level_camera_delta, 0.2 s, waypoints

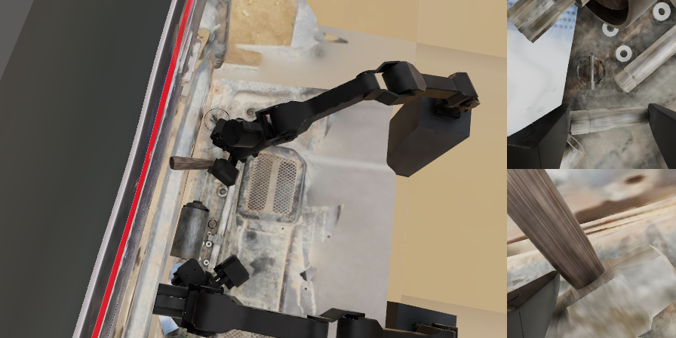R -95 963 297, -69 71 -11, 26 39 88, 69. L -106 966 -3, -12 96 27, 80 -7 59, 48. Camera 1036, 0 96 27, 100 0 0

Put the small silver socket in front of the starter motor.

R500505502501501498480 L498507501500500499495
